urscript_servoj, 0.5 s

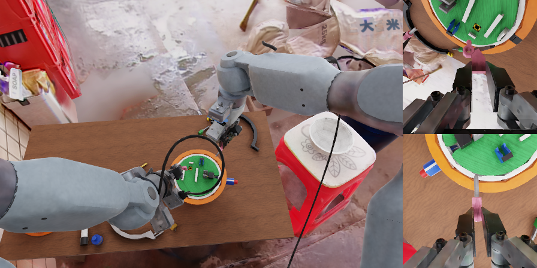R joints -125 -77 71 76 43 14 -65, 499 -67 603, -15 7 -99, 62 79 -4, 9. L joints 97 76 -48 -136 -19 25 0, 419 77 636, 56 -26 -78, -20 88 -44, 14. Camera 103 31 1381, 50 -4 -87, -8 -100 0
servoj([-2.1829, -1.3487, 1.2439, 1.3259, 0.7547, 0.2520, -1.1365]) # right
rq_move(232) # right
servoj([1.6872, 1.3183, -0.8328, -2.3740, -0.3333, 0.4345, -0.0031]) # left
rq_move(219) # left

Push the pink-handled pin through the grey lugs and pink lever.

servoj([-2.2533, -1.3641, 1.3649, 1.2842, 0.5865, 0.5297, -1.1840]) # right
rq_move(255) # right
servoj([1.7287, 1.5403, -1.0197, -2.3508, -0.1947, 0.5640, 0.2394]) # left
rq_move(255) # left
